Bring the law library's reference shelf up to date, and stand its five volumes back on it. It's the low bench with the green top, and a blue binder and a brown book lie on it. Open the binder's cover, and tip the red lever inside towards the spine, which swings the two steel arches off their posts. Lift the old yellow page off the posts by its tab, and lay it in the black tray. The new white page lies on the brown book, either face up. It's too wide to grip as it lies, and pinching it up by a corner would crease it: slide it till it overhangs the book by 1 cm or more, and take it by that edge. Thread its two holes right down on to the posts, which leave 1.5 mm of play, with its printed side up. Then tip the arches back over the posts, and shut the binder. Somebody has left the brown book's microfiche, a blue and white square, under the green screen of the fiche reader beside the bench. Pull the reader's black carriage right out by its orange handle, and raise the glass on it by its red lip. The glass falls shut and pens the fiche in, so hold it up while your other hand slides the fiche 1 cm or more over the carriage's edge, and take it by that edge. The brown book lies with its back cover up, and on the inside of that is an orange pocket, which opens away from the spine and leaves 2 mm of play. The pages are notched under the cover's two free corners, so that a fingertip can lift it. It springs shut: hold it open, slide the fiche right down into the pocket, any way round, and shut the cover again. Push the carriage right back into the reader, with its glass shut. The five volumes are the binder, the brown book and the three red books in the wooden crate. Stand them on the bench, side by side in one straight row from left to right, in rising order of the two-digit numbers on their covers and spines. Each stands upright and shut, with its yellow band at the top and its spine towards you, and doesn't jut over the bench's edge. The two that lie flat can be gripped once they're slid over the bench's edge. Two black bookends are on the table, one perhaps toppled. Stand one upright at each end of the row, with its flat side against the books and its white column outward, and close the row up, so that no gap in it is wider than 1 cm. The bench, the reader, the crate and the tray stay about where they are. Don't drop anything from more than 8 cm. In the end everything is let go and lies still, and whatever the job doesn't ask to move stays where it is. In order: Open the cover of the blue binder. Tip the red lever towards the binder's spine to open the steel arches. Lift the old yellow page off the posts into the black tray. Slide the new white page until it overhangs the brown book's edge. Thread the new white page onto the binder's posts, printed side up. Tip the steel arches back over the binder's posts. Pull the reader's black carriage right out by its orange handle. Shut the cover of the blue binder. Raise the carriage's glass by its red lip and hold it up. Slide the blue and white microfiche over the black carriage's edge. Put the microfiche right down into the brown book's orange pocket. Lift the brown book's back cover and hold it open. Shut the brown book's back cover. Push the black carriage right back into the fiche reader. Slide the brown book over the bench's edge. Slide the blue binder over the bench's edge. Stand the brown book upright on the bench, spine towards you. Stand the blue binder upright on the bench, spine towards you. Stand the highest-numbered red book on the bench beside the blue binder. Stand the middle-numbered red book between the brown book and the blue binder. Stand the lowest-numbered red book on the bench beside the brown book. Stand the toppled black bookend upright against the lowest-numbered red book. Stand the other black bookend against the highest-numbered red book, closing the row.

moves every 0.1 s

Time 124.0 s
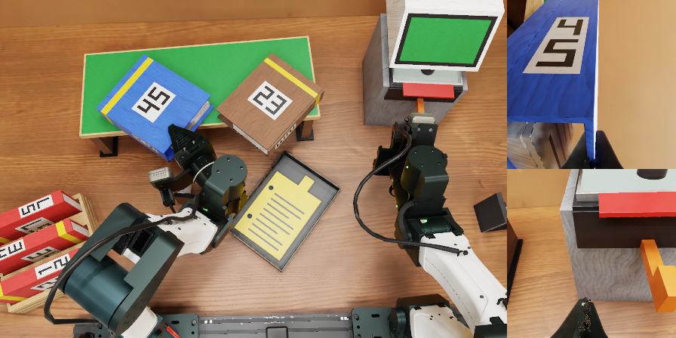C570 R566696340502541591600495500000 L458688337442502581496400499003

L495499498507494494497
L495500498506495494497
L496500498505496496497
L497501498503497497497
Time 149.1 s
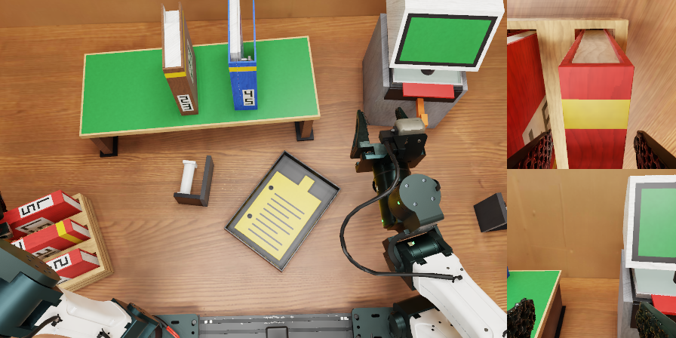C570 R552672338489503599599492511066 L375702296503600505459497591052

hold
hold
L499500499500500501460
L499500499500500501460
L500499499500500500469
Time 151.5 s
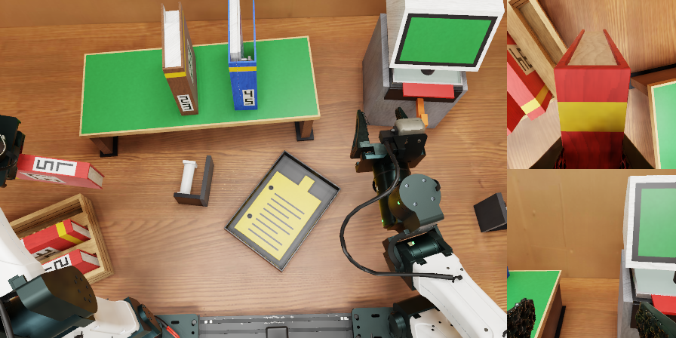C570 R552672338489503599599492511066 L402659314487597520518482597026

L565459517513541516490
L566459513514541517490
L567458506516541517490
L566457501518540518490
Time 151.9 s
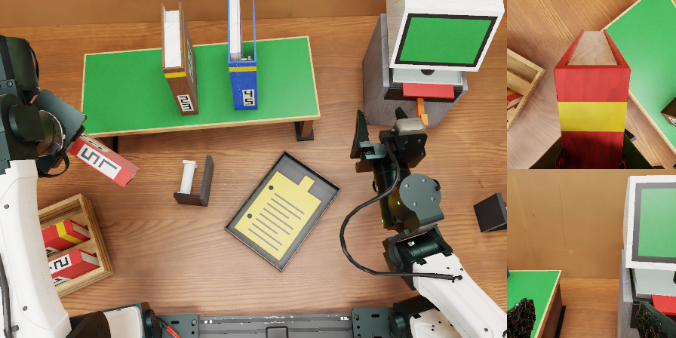C570 R552672338489503599599492511066 L427647319487590541562475574026

L565458496521538517490
L564459494523536517490
L562460491526533515490
L560461489528530513490
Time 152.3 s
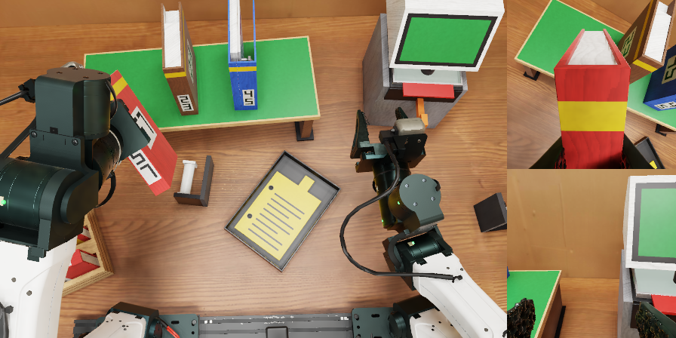C570 R552672338489503599599492511066 L450636319496576565588471539026

L559465489532525508490
L559467489535521504490
L560479490535514497490
L560490492534510491490
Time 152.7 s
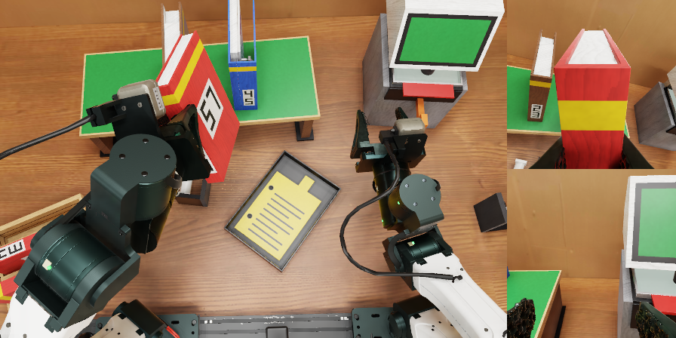C570 R552672338489503599599492511066 L476625316521543588593463496026

L554512494528505489490
L549529496523502490490
L544552500518501501490
L543567504515502511490
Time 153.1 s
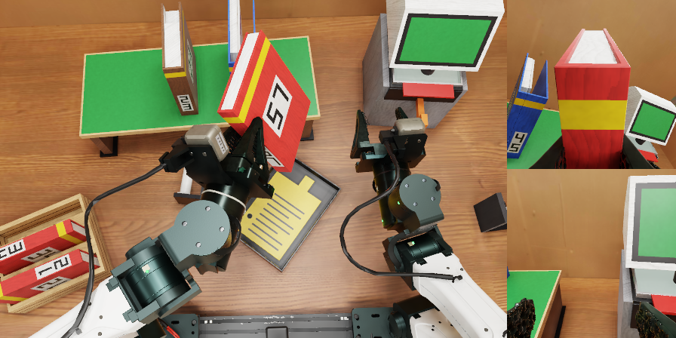C570 R552672338489503599599492511066 L499635314534504594583452473026

L539572508513503526490
L537567508512506535490
L528545506512506535490
L524529503511507532490
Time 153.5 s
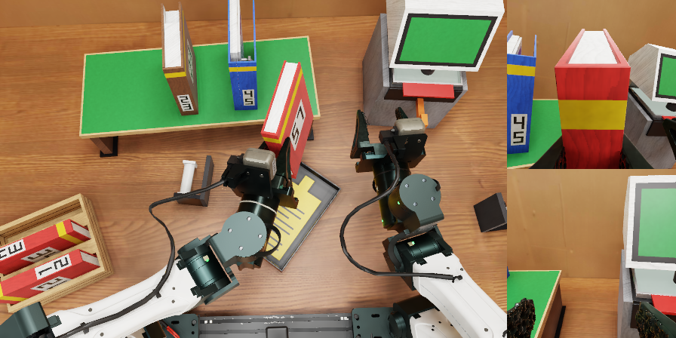C570 R552672338489503599599492511066 L509658318534504594592480467026

L518514501509506524490
L515506500507506517490
L511500498505505510490
L508496498504505505490
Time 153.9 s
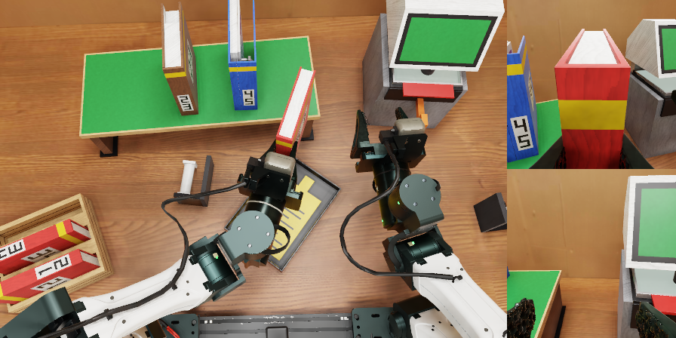C570 R552672338489503599599492511066 L512662318536506593593497465026

L507494497503504502490
L507494498503504501490
L506494498502504500490
L506495498502504500490
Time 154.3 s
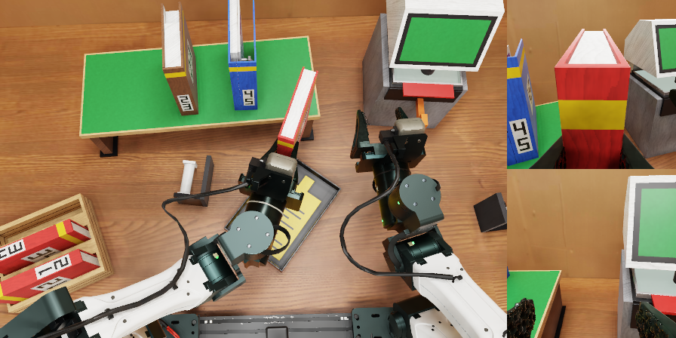C570 R552672338489503599599492511066 L513662318537506593593500463026

L505495498501503500490
L504496498
L502496499
L501496499
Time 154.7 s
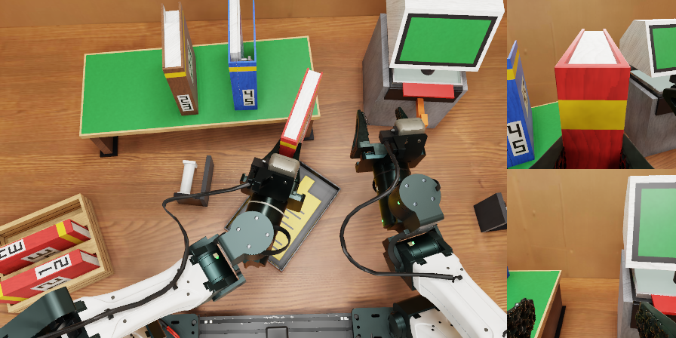C570 R552672338489503599599492511066 L513662318539505592592500461026

L501496500
L500496500
L500496500
L500496500
L500496500
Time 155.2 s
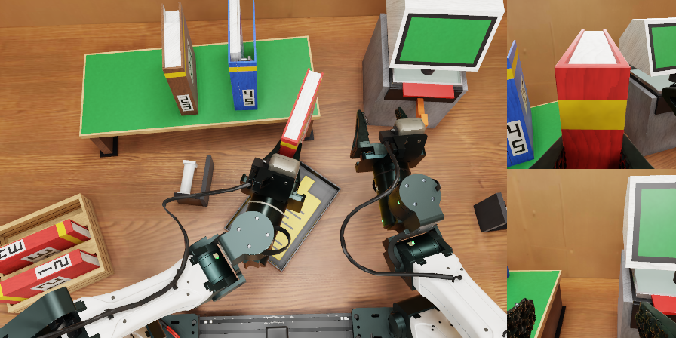C570 R552672338489503599599492511066 L514662318539506592592501461026

L500496500
L500495500
L500496500
L500495501
L500495501
L499496501
L499498500
hold
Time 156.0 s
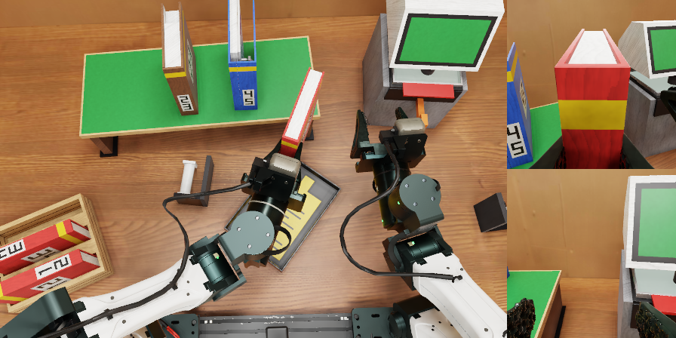C570 R552672338489503599599492511066 L514661318539505592592500461026

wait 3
L494495514501494498490
L489491528502488497490
L489495537501485498490
L488507542499484501490
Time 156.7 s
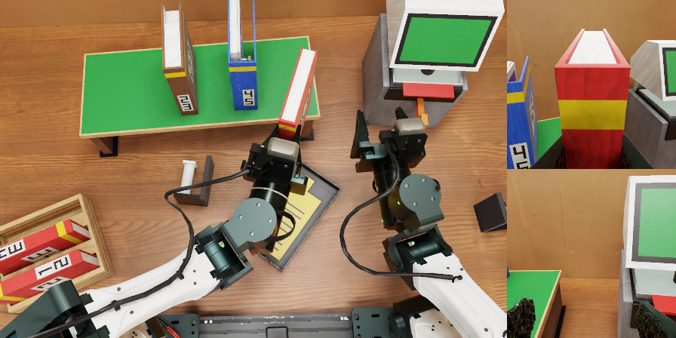C570 R552672338489503599599492511066 L513656324531501595595497469026

L488515544498484503490
L487515547498483502490
L487514550498482502490
L486514551498481501490
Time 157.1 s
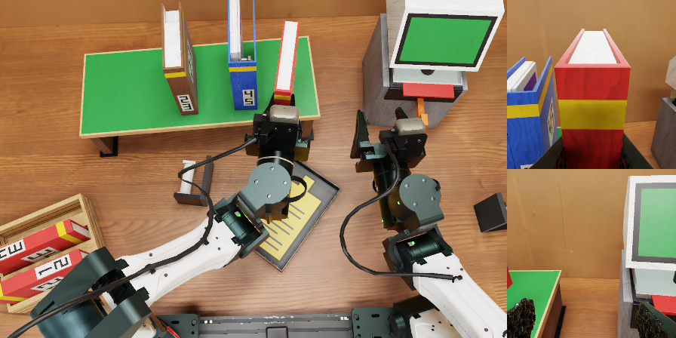C570 R552672338489503599599492511066 L511658339515501599599497485026

L486516551498482502490
L487518551497482502490
L491518545498486502490
L496517539499489501490
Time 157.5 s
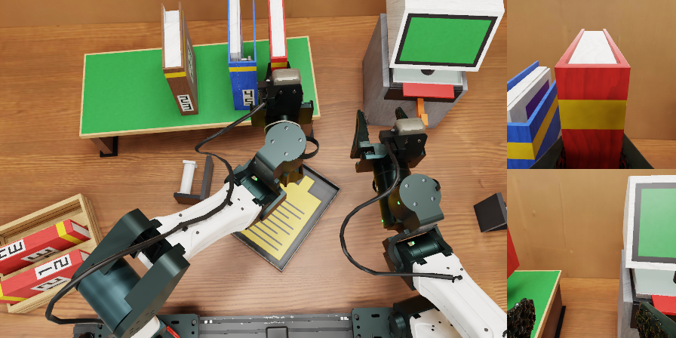C570 R552672338489503599599492511066 L510659354500501600600497500026

L499528524497495502490
L500538514496498504490
L498537508496499504490
L496534506496499504490
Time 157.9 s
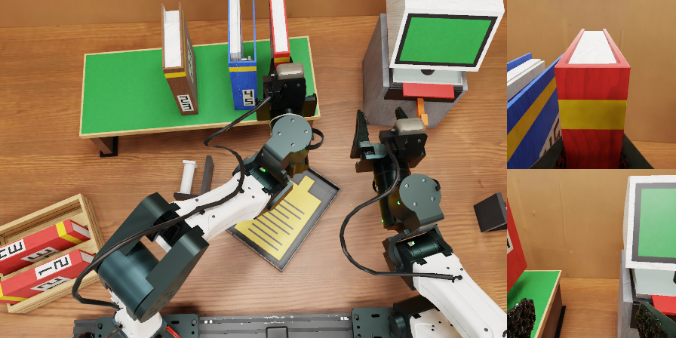C570 R552672338489503599599492511066 L511663358498501600600496502026

L494529504496499504490
L493527504496499504490
L493527504495499504490
L493528503495499505490
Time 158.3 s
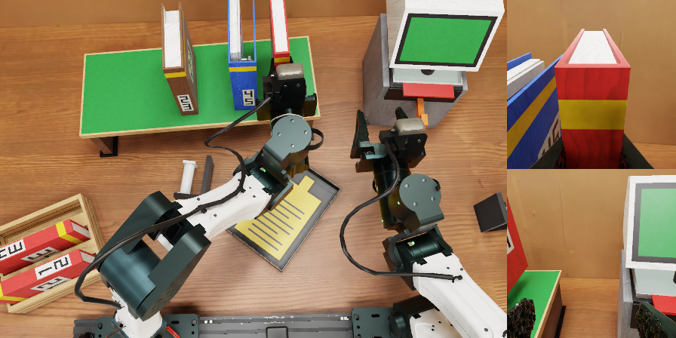C570 R552672338489503599599492511066 L511663358498500600600495502026

L493528503495499505490
L494528503495499505490
L495524503496499504490
L498514502497500502490
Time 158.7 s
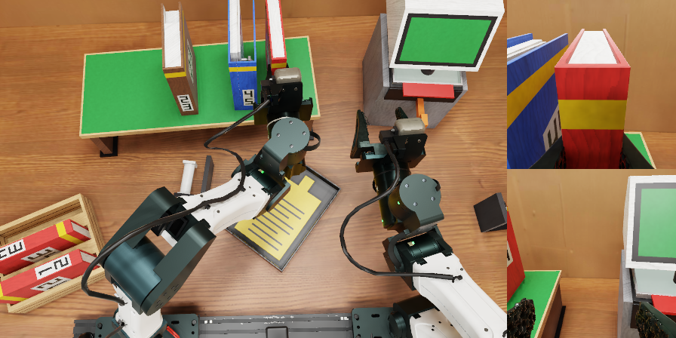C570 R552672338489503599599492511066 L510670359497504600600499503026

L499505501
hold
hold
L500500500500500500517
L500500500500500500517
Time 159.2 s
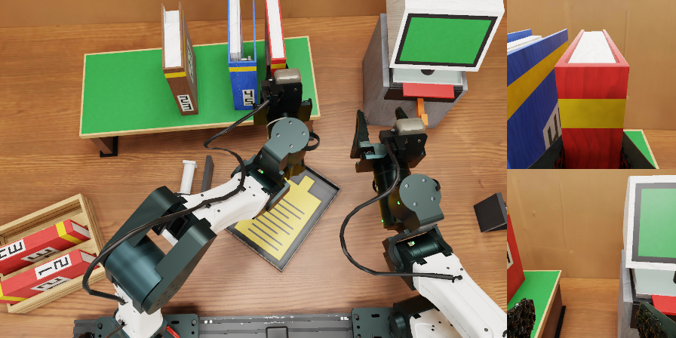C570 R552672338489503599599492511066 L510670359497504600600500503027

L500500500500500500514
hold
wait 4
L500491485501499499500
L501483470502498497500
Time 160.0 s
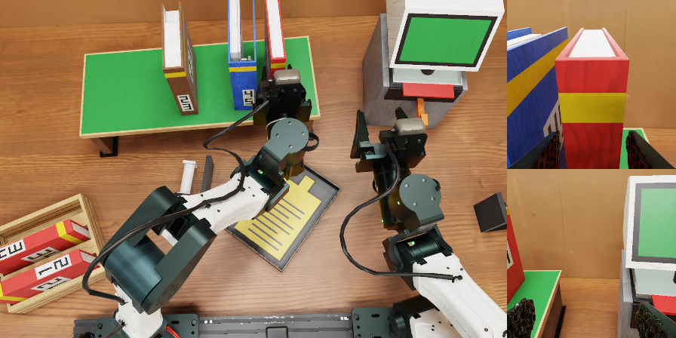C570 R552672338489503599599492511066 L509671358497505600600500503042

L508478456503503496500
L517470447505508493500
L499479453497513499500
L479493462488516506500
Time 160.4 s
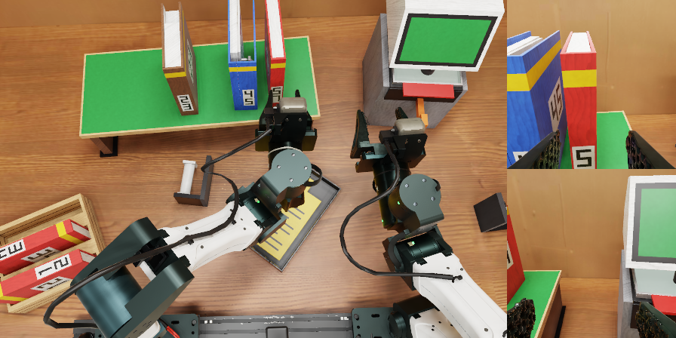C570 R552672338489503599599492511066 L512668344505506600600501495042

L460498465482518511500
L453497465480520511500
L452492464479522511500
L454487465480524511500
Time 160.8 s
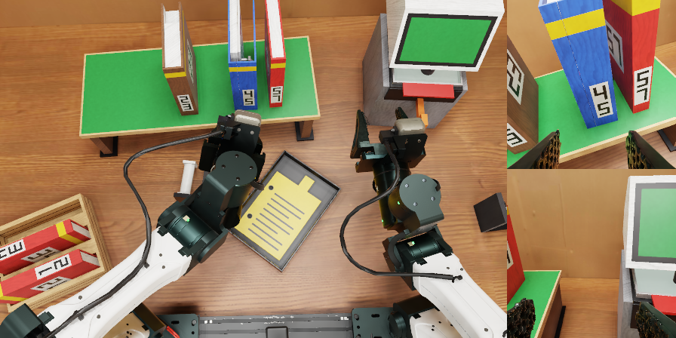C570 R552672338489503599599492511066 L490671331515542590596517476042

L452490465480525514500
L451492466480526517500
L449488470482525519500
L446487473483525521500
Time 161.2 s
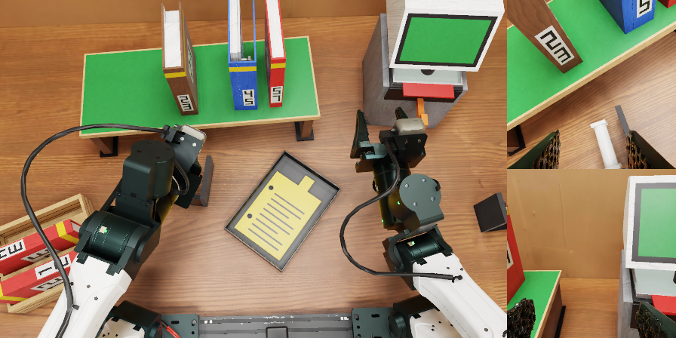C570 R552672338489503599599492511066 L465676319514573567587523457042

L441493475481525523505
L436498477478525524505
L431501476475525526500
L425501473473525527500
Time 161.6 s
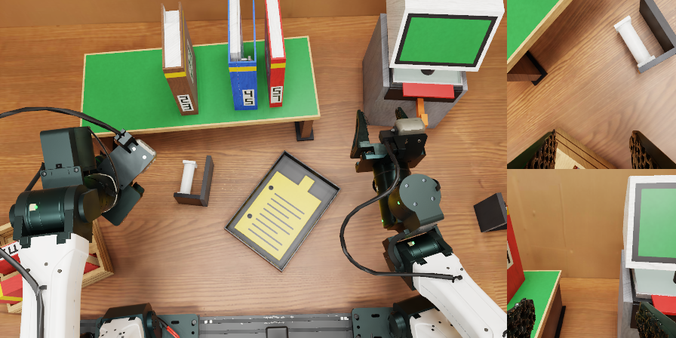C570 R552672338489503599599492511066 L440679308503594534576520438046

L424497470473527527500
L422497468471528527500
L424497467470527524500
L425497466469526522500
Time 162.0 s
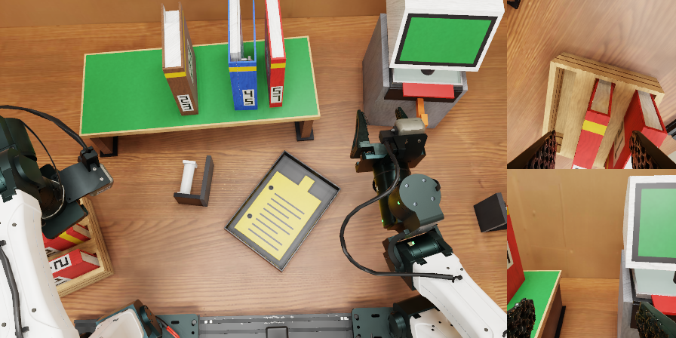C570 R552672338489503599599492511066 L416681296487599502559510420046

L437505470474523517500
L449513474478519512500
L470521483485514507500
L485529490490510504500
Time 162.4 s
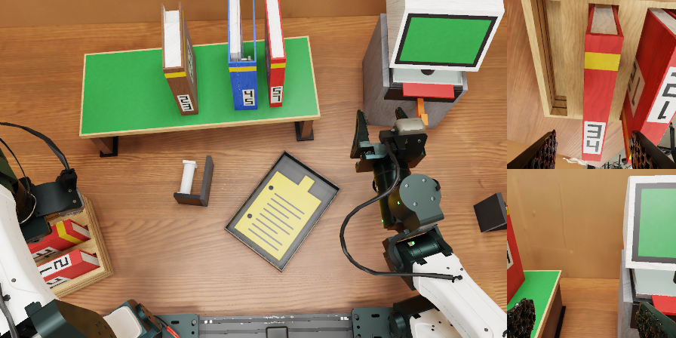C570 R552672338489503599599492511066 L402685290476596487547500412046

L495526494493507502500
L497520495495505501500
L498511497497503501500
L499506497497502500500
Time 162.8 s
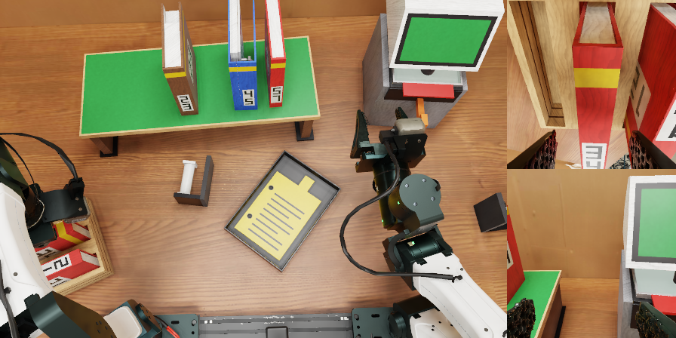C570 R552672338489503599599492511066 L401692289474595485543498410046

L499503497497502500500
L499502498497502500500
L498502498498502500500
L498502498
L499501498
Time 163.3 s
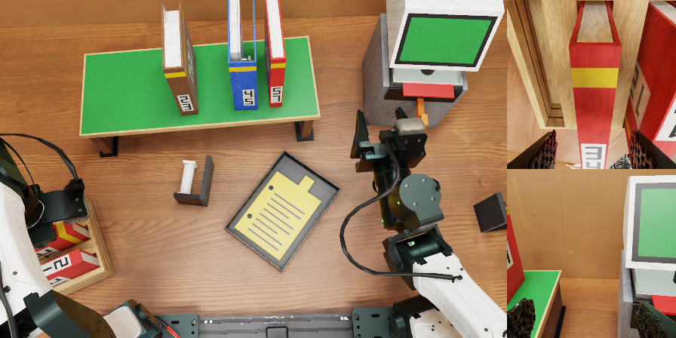C570 R552672338489503599599492511066 L401692289474595485542497409046

L499501498
L500501499
hold
hold
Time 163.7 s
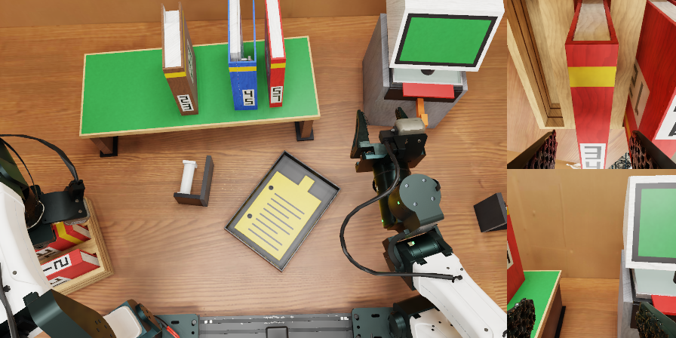C570 R552672338489503599599492511066 L401692289473595484541496409046

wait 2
L500509500499500500500
L500518499498500499500
L500523499
L500523500499500500500
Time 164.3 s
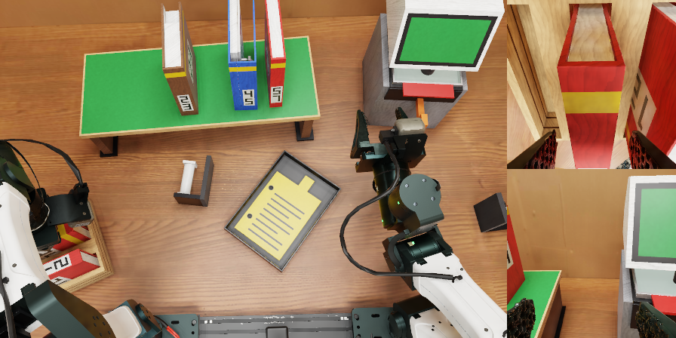C570 R552672338489503599599492511066 L401699289474595483541495409046

L499516500
L500511500501500501500
L500505500
hold
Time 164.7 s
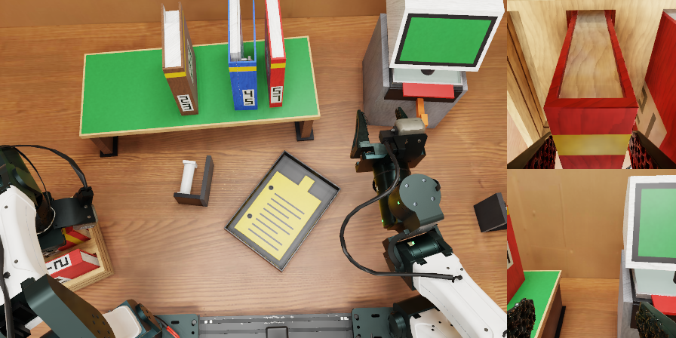C570 R552672338489503599599492511066 L401703288474595483541495409046

hold
L499498501
L499498501
L499498501
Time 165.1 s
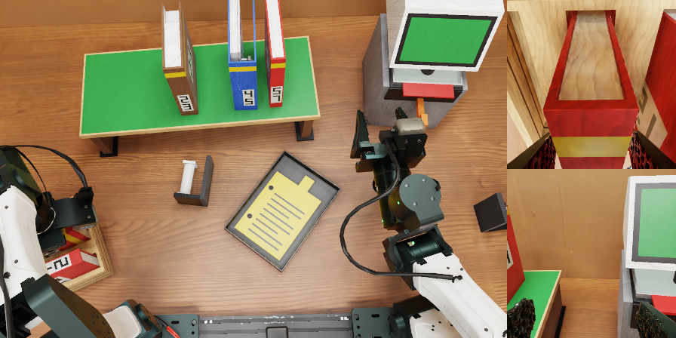C570 R552672338489503599599492511066 L401703288473595483541495409046

L499498501
L500498501
L500498501
L500498500
L500498501
L500498501
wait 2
L500499500500500500460
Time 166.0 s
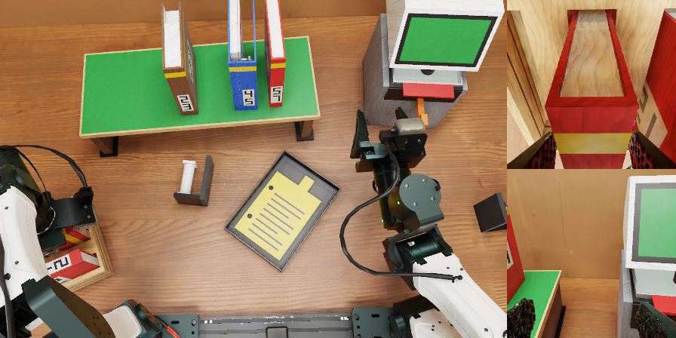C570 R552672338489503599599492511066 L401703289473595483541496409036

L500499500500500500460
L500499500500500500475
L500499500500500500475
L500499500500500500475
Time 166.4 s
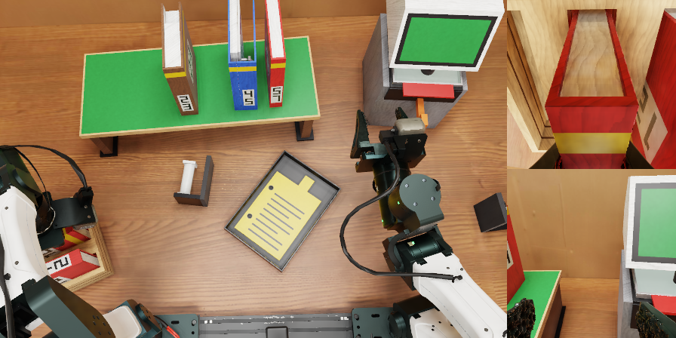C570 R552672338489503599599492511066 L401703289473595483541496409026

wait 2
L500482505503501502490
L500464509505502503490
L499451511506502504490
L498449510505502504490
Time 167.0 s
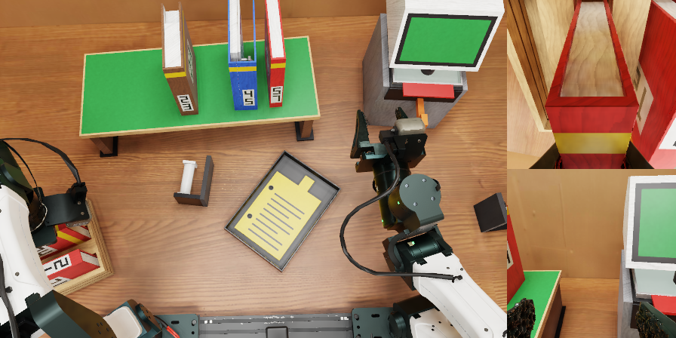C570 R552672338489503599599492511066 L401692288472595485541498409026

L499456508502501502490
L498461507500501500490
L497459504501496504490
L496457500503491508490
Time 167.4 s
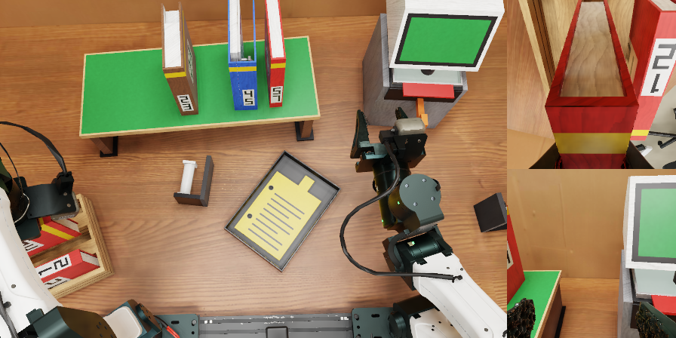C570 R552672338489503599599492511066 L401680288472595486541498409026

L518464505515486516490
L539470512526484523490
L554471510534483521490
L551473505537479517490
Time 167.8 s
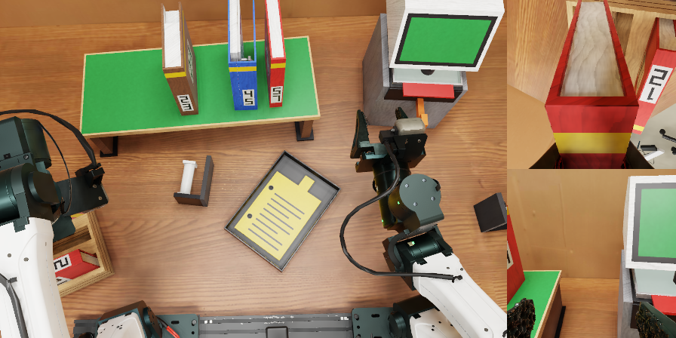C570 R552672338489503599599492511066 L417667291454589508544530415026

L543469507540476509490
L540465509542476504490
L538463511544477498490
L538460513547478494490
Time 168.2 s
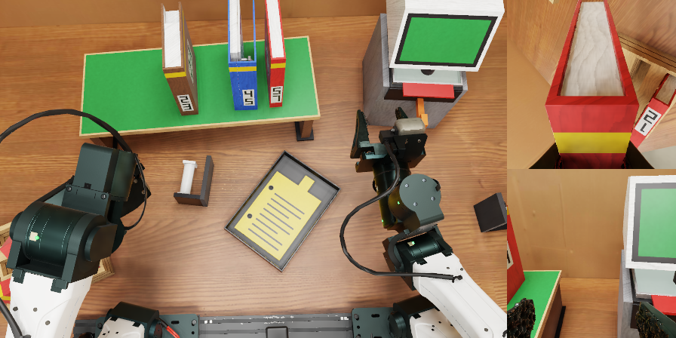C570 R552672338489503599599492511066 L434659293450580534550559436026

L542460515548480488490
L546462517547482485490
L550464519546484478490
L552465520546486473490
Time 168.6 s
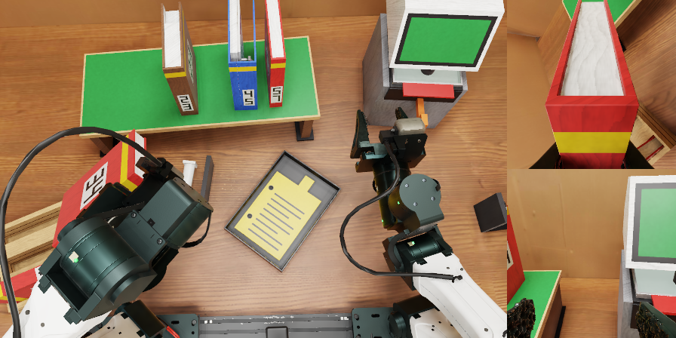C570 R552672338489503599599492511066 L452650296459568561565569467026

L548475518542489470490
L544484516539492467490
L541498518533494466490
L541510520527496466490
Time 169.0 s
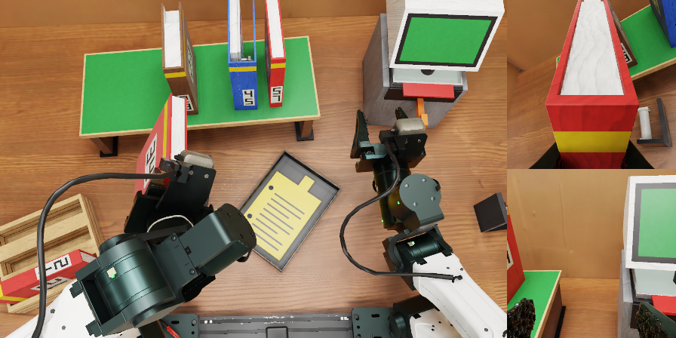C570 R552672338489503599599492511066 L470647302482553583590542493026

L536521526522497468490
L531530529518498471490
L520533527513499479490
L511535525509499486490
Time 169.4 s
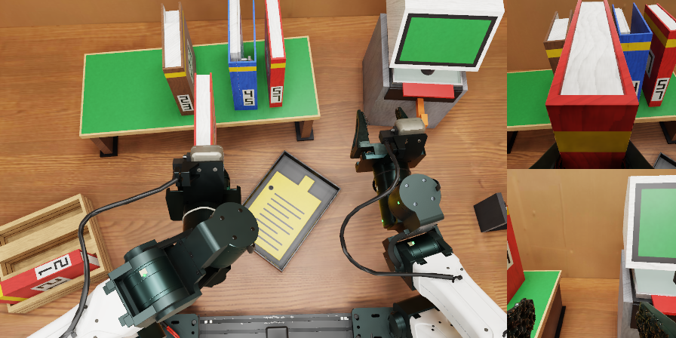C570 R552672338489503599599492511066 L481653312499535594600502500026

L505530519505498494490
L503526514501498500490
L502518509499498503490
L501513505499499503490
